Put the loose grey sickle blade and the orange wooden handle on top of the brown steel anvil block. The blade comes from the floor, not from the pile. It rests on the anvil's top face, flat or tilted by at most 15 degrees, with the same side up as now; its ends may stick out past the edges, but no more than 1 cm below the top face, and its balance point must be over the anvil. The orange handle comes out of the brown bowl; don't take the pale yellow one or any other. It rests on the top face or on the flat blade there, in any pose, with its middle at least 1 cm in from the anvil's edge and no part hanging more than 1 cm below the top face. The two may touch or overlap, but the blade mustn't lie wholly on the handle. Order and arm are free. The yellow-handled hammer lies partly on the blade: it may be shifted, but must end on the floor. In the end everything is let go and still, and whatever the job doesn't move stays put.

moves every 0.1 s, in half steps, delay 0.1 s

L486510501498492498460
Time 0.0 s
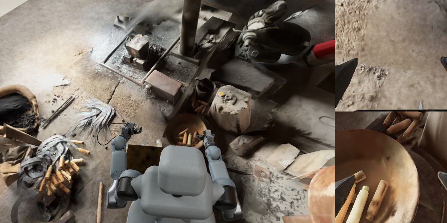C560 R577856411497560580600497505102e594806261 L439852424527558577594502466102e430807276

L472520505496486498460
L446542503493470495460
L424558503489456493476
L420572488485450489488
L422570480485450489500e541510508
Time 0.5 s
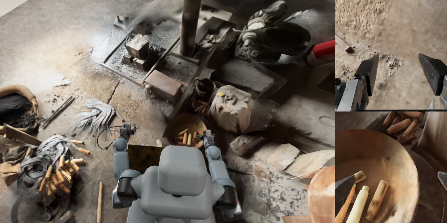C560 R577856411497560580600497505102e594806261 L424864423506564577600496495049e435808278

L428574461469462493500e504502518
L432578446455474496500
L436568442455476496500
L432596400442476500500e263380547
L433618374434474500500e314388554
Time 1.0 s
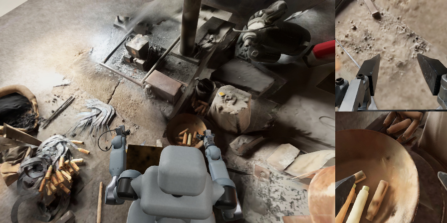C560 R577856411497560580600497505102e594806261 L412876417495580560597491521049e421802283

L429612368434474502500e361402562
L436580396450482505500e413430551
L454546436470490505500e457460532
L486518477490498503500
L500504498
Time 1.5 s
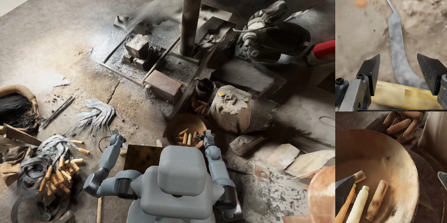C560 R577856411497560580600497505102e594806261 L402892398488594531594500535049e400789291

hold
hold
hold
L498508504
L498520504500498500500
L496536504
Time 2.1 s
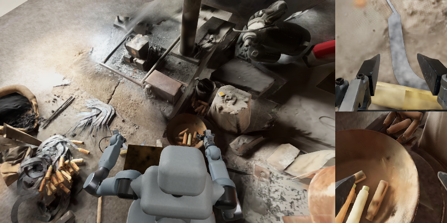C560 R577856411497560580600497505102e594806261 L401893398488594531594501535049e400788293

L501548506e495490535
L497548506498496498500e492486541
L488544505
L493536507
L499532506
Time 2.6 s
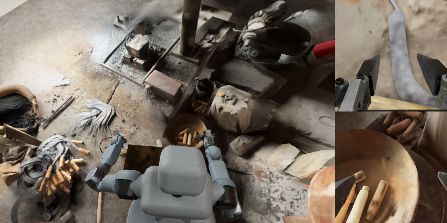C560 R577856411497560580600497505102e594806261 L401904401488595530593500536049e401788300

L496526504e498492524
L496520504e492486525
L492512501
L496508500
L498504500
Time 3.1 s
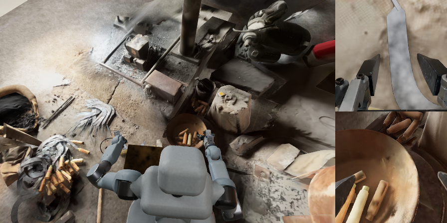C560 R577856411497560580600497505102e594806261 L400908402488595530593500537049e402788304

hold
hold
hold
hold
L504504502500500500460
L506504501500500500460
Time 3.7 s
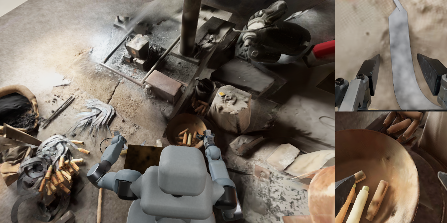C560 R577856411497560580600497505102e594806261 L400908402488594530593500537037e402787304

L508506499500500500464
L504504496500500500472
L504504496500500500472e496494502
L504504496500500500472
L507502507500498500490
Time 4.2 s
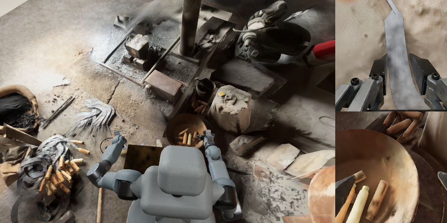C560 R577856411497560580600497505102e594806261 L400908403487594531593500537029e402787305

L510500517500496500490
L514500537500492500490
L500500500500500500490
L500500500500500500490
L483504488
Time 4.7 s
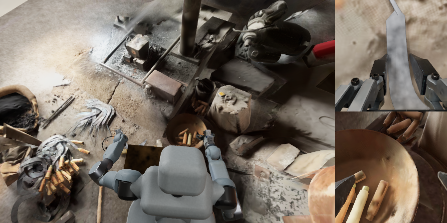C560 R577856411497560580600497505102e594806261 L402908405487594530592500538029e404788307

L492500499
L492500499
L494500499
L494498499
L494496499502500500490
L494492501502500502490
L494490501504500504490e484486500
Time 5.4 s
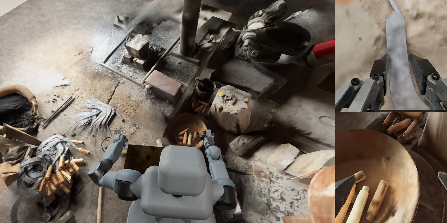C560 R577856411497560580600497505102e594806261 L402908405487594530592501539028e403788307

L494490501e486486501
L494494501
L494496501
L494496501
L494496501
L494496501
L494496501
L494498501
L496498500
L496498500
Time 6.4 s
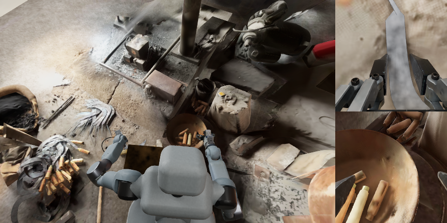C560 R577856411497560580600497505102e594806261 L402907404486594532592501538028e402786307

L496500500
L496500500
L496500500
L496500500
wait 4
L498500504500498502490
L499500510
L504500524500494500490
L509498535500490500490
L528500539502490496490
L540504540501490492490e524504542
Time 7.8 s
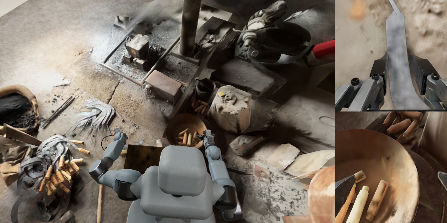C560 R577856411497560580600497505102e594806261 L399906410480593530590505544028e405787312

L534504541501490492490e524500544
L528502541502492496490
L530510523499496492490
L531512509497500490490
L522510502497500492490
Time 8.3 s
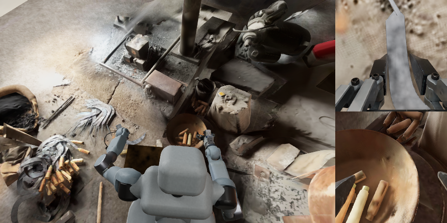C560 R577856411497560580600497505102e594806261 L400907416480594529587503550028e410788319

L526506503
L532506503501502494490
L532504503
L532504503
L522504502
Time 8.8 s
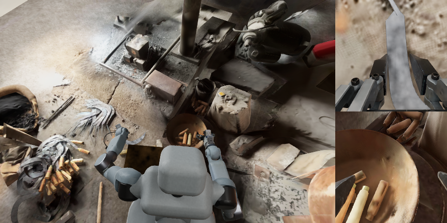C560 R577856411497560580600497505102e594806261 L402907417482594528587502550028e410788320

L512502501
L506500499
L504500500
hold
hold
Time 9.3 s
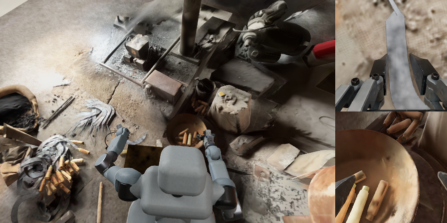C560 R577856411497560580600497505102e594806261 L403907416483594528587501550028e411788319

hold
L500500500500500500526
L500500500500500500526
L500500500500500500522
L500500500500500500506
hold
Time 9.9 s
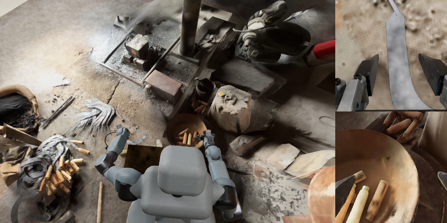C560 R577856411497560580600497505102e594806261 L403907417483594528587501550053e410788319

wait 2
L500484500
L502468500
L509462493502484504500
L521464486505468508500
L542476482507460507500
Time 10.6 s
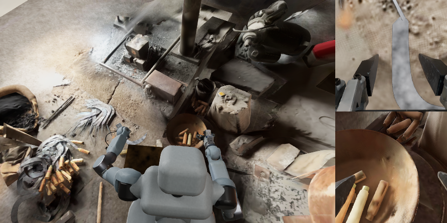C560 R577856411497560580600497505102e594806261 L403901414475593527580504560053e411790317

L544484482507456509500
L542488478507454511500
L540488478509452511500
L540490476507452509500
L538490476507452509500
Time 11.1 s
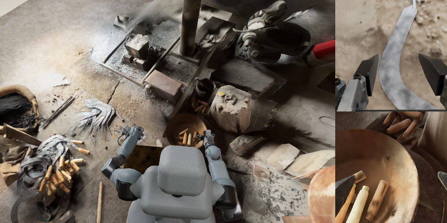C560 R577856411497560580600497505102e594806261 L413897409457588519550505587053e421797315

L534488479507452511500
L532488479507452511500
L530490479507456511500
L526490481505458512500
L519494486503470508500
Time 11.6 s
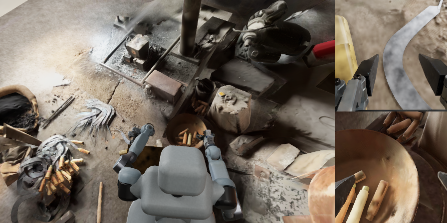C560 R577856411497560580600497505102e594806261 L422894402443582504508501600053e436801321

L511496493502482504500
L499498494500492502500
hold
hold
hold
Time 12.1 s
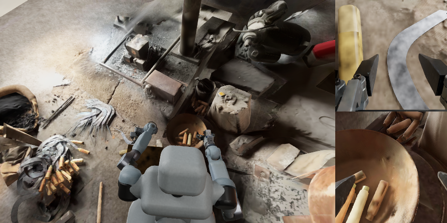C560 R577856411497560580600497505102e594806261 L424893401440580498497500600053e442801325

L498512500
L496526500
L494542497
L493552495
L493548493
L495540492
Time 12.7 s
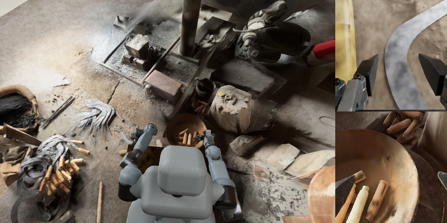C560 R577856411497560580600497505102e594806261 L424903401441580498497500600053e446800327

L496530496
L498524496
L498516498
L498510498
L500504500
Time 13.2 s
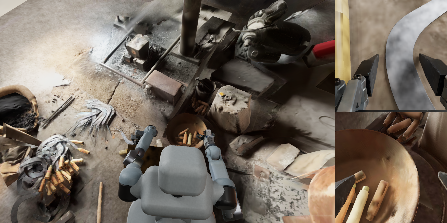C560 R577856411497560580600497505102e594806261 L423908401440580498497500600053e450799330

hold
hold
hold
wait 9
L500506498500500500460
L500508498500500500460
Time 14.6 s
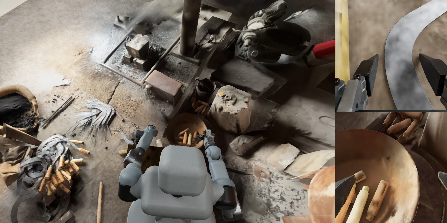C560 R577856411497560580600497505102e594806261 L423908401440580498496500600048e450799330

L500500500500500500460
L500500500500500500465
L502492500500500500465
L500492500500500500465
L498494504
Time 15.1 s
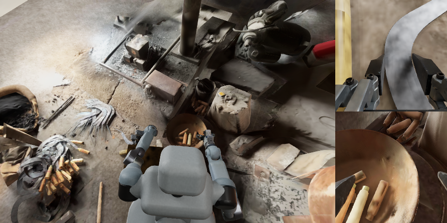C560 R577856411497560580600497505102e594806261 L424907401441581497496501600036e450799330

L496496502
L496498502
L496498502
L496498502
L496486502
L498476504
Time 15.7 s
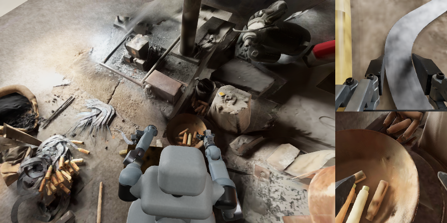C560 R577856411497560580600497505102e594806261 L424906401440580497496501600036e449800329

L501458514
L504446518
L502464518
L503488510
hold
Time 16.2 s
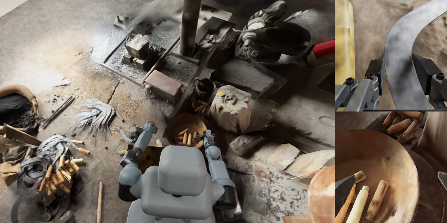C560 R577856411497560580600497505102e594806261 L423898403440580497496500600036e445800328

hold
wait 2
L503484508500504500490
L505468514502508500490
L511432533506518501490
L521404546506526501490
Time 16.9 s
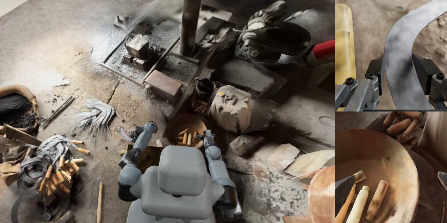C560 R577856411497560580600497505102e594806261 L424891405440580501502500600036e443800326

L534392563508530501490
L541390570510532501490
L549400568510528497490
L552410563508524495490e542510496
L546406576508526501490
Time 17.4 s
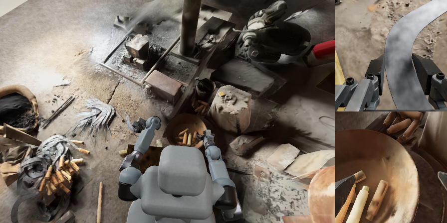C560 R577856411497560580600497505102e594806261 L432867420441578521528495596036e445803322

L556406581508528499490
L554404583508530501490
L554406583508530501490
L554406583508530501490
L552404583510528501490
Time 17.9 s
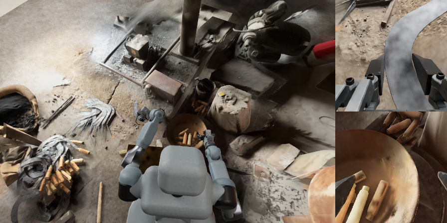C560 R577856411497560580600497505102e594806261 L444845439448576540552491585036e447799329

L555408587510528501490
L555412587508530501490
L559422591506530501490
L561428594508530503490
L566442598508530503490
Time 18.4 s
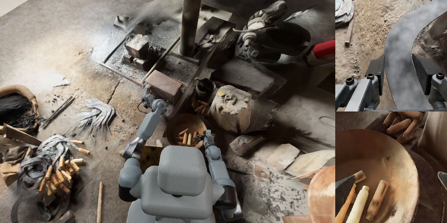C560 R577856411497560580600497505102e594806261 L458824462461572558574487567035e449790341

L566452598506530501490
L566464600506530501490
L564472604506530503490e512426561
L555486589504524504490e514426557
L542490576504518504490
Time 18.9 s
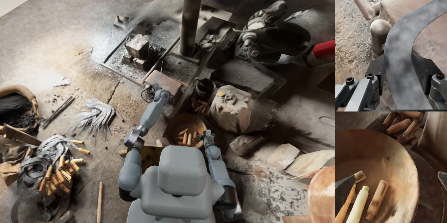C560 R577856411497560580600497505102e594806261 L478814490480567572590484540035e453776355

L525498552502512502490
L515500531500508502490
L504500516
L501498506e499486508
L504496502e496490504
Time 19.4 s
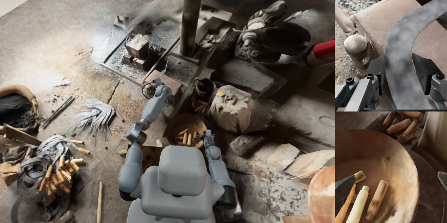C560 R577856411497560580600497505102e594806261 L482814497484566573593485533035e456768361

L500494502
L498494502
L500494504
L500496502
hold
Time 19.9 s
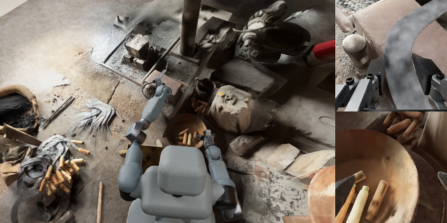C560 R577856411497560580600497505102e594806261 L482813498484566574593485533035e456767361

hold
hold
L499508506
L495516513498498502490
L490528519494498505490
L492536523494500503490
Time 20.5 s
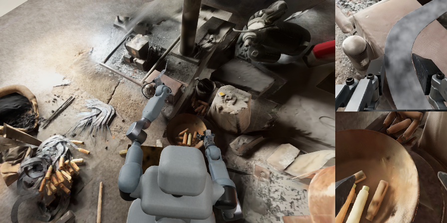C560 R577856411497560580600497505102e594806261 L482816500483566573593486534035e458765363

L487536515
L484536506
L494528501
L500520498e505488506
L502512500e501488506
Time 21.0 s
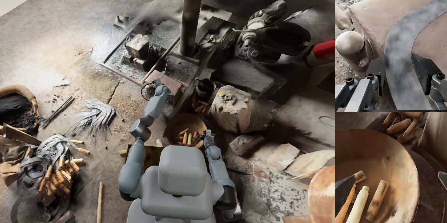C560 R577856411497560580600497505102e594806261 L481824502483568572593486535035e463761365

L494506503
L494502501
hold
hold
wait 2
R492508497498502500460 L500502500498500500520
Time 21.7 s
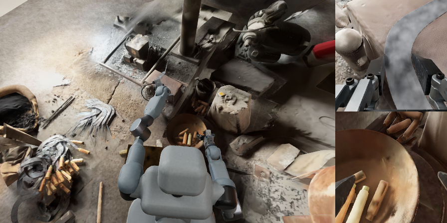C560 R577856411497560580600497505102e593807261 L480824502483567572593487534035e463760365

R481516494496504500460 L500502500498500500520
R458536484492506501460 L500500500500500500517
R444550477488510501472e473510507 L502504498500500500505
R431560473484512504485e471510511 L503494492
R429560475484510504493 L501484486
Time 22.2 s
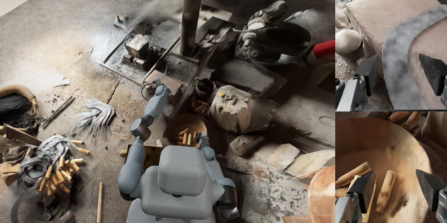C560 R568865406504566575600498497048e586809262 L480823502482567572593488535054e460761364

R427558477486510503500 L507460469
R431560475486512501500e460510518 L507442453
R431562475486512501500e468508523 L491438433504518502500e374540464
R431558477486510501500 L476442416507534505500e336536444
R438552478486508503500 L445456405507538511500
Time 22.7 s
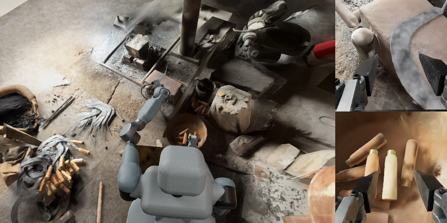C560 R552878401510574566599499487047e577811265 L477813490486567573595489529054e443767358

R448544481488508503500e478504524 L456462400507540509500
R469530487492506501500e505502526 L456464398509540509500
R480516496 L446466399507540509500e347448410
R494506501 L453470412505534508500e374432422
R498504500 L459472426505528508500
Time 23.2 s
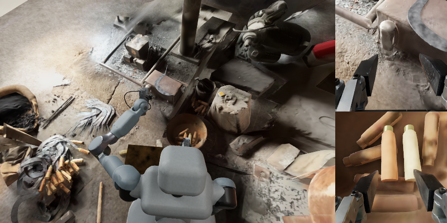C560 R543887397511579560598499482047e572812270 L459804465507562578600498492054e402763337

Re538498522 L481482450505520506500
Re547496528 L485492467502512504500
R502496504 L498500484500506502500e483474492
R496498502 L496500496e492480501
hold
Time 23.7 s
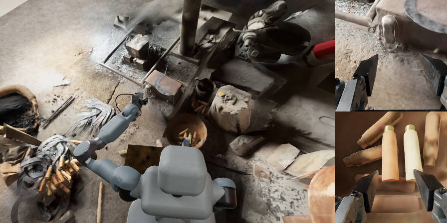C560 R542887397511579561598499482047e576812272 L456801457514561578598500482054e390755328

R504502498
hold
hold
hold
hold
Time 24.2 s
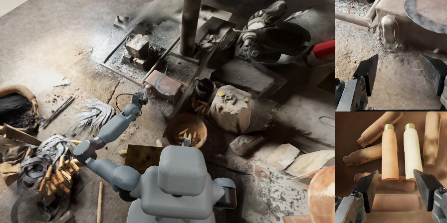C560 R542887397511579560598499482047e577812273 L456801457514561578598501482054e390754328

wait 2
R497508508
R493516515500502500500
R488528525
R485536534e512496561
R495538533e525494566
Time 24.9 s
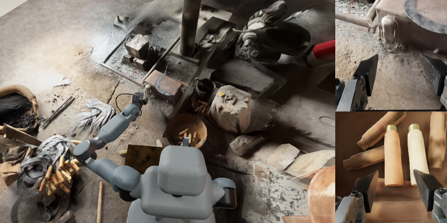C560 R541891401512579560598500481047e575812277 L456801458514561578598501482054e390754328

R505534532
R504532522
R502528518
R501522514e514492537
R501518512e518490538
